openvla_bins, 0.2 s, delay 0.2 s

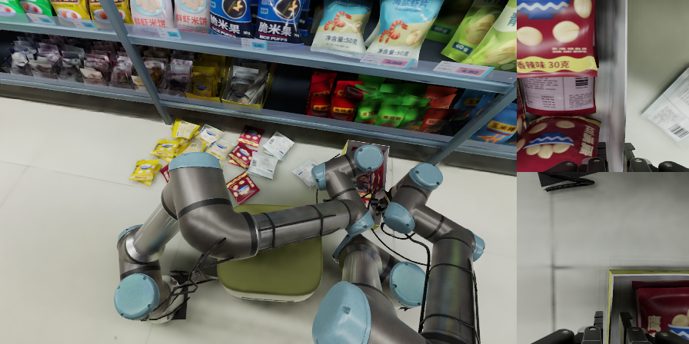R 457 153 954, 3 46 89, -97 -19 13, 18. L 339 -11 1007, 11 9 99, -97 -19 12, 17. Camera 1003, -2 -46 -89

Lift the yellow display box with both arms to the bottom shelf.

127 128 129 128 128 128 54 128 128 130 128 128 128 49
